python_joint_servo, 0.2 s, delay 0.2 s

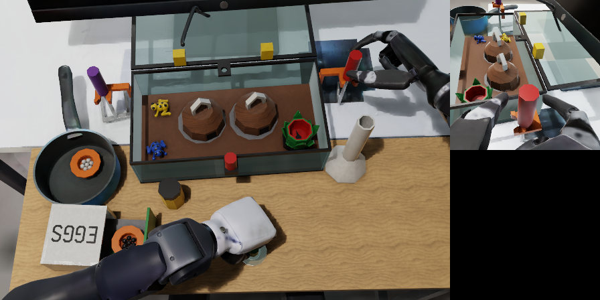R joints -59 -46 62 39 46 -7 4, 620 -208 164, 20 87 -45, 98 -19 7, 38, tips 16 90 172, 17 143 187, 0 93 117, -19 97 120, -36 103 117. L joints -40 23 -55 -17 49 9 -51, 333 -28 19, -15 -10 -98, 57 -83 0, 18, tips -2 98 162, -2 137 174, 10 97 112, 24 100 112, 41 104 109. Camera 148 -4 874, 40 2 -91, -2 -100 -4
right.servo_j([-1.031, -0.794, 1.082, 0.674, 0.798, -0.119, 0.069])
right.gripper.move(0.038)
right.move_thumb(0.016, 0.090, 0.172)
right.move_index(0.017, 0.143, 0.187)
right.move_middle(0.000, 0.093, 0.117)
right.move_ring(-0.019, 0.097, 0.120)
right.move_little(-0.036, 0.103, 0.117)
left.servo_j([-0.706, 0.405, -0.958, -0.298, 0.850, 0.163, -0.883])
left.gripper.move(0.018)
left.move_thumb(-0.002, 0.098, 0.162)
left.move_index(-0.002, 0.137, 0.174)
left.move_middle(0.010, 0.097, 0.112)
left.move_ring(0.024, 0.100, 0.112)
left.move_little(0.041, 0.104, 0.109)

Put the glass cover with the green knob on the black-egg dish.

right.servo_j([-1.041, -0.810, 1.079, 0.655, 0.805, -0.102, 0.072])
right.gripper.move(0.045)
right.move_thumb(0.016, 0.091, 0.172)
left.servo_j([-0.716, 0.404, -0.936, -0.315, 0.843, 0.164, -0.917])
left.gripper.move(0.000)
